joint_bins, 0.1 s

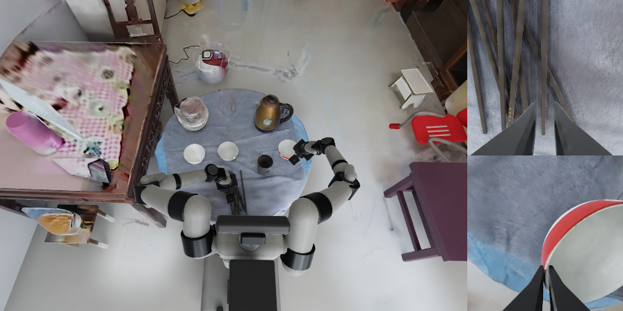R joints -49 43 -56 -56 -39 -38 -39, 509 -300 98, 19 18 -96, 70 67 26, 5. L joints -45 48 -78 -110 -50 -12 -64, 323 81 70, 1 -1 -100, -25 97 -1, 16. Camera -140 48 1279, 48 0 -88, 1 -100 0

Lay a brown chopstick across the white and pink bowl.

129 127 129 130 126 127 129 0 128 128 128 128 128 128 128 42
